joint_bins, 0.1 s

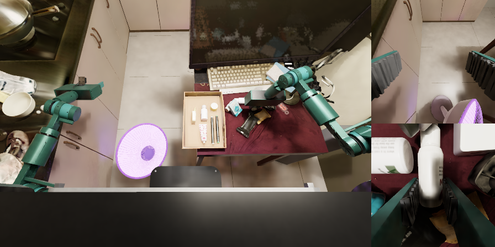R joints -78 68 79 -79 20 78 22, 485 -357 22, 17 0 -99, -1 -100 0, 28. L joints 79 89 -93 -79 12 42 -18, 559 452 113, 76 -1 -65, -1 -100 1, 80. Torso joints 33. Base. Camera 59 -2 842, 37 0 -93, 0 -100 0

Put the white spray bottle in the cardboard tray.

132 128 128 132 130 133 126 72 128 128 128 128 128 128 128 255 128 128 128 128
